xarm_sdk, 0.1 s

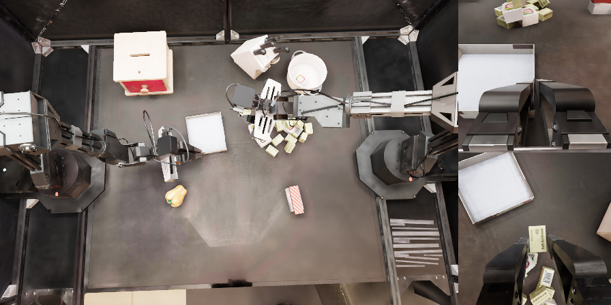R 147 -45 101, 27 49 -83, 95 -28 15, 19. L 54 95 27, 10 -90 -43, -99 -11 1, 1. Camera -146 15 917, 22 -1 -98, -4 -100 0
right.set_servo_cartesian([147.1, -44.9, 100.8, 170.0, -33.0, 79.1])
right.set_gripper_position(270)
left.set_servo_cartesian([53.6, 95.4, 27.5, 178.8, -64.8, -82.4])
left.set_gripper_position(9)

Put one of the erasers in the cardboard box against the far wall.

right.set_servo_cartesian([138.7, -3.9, 99.5, 166.9, -32.9, 86.9])
right.set_gripper_position(71)
left.set_servo_cartesian([53.8, 95.6, 27.3, 178.8, -64.9, -82.4])
left.set_gripper_position(0)
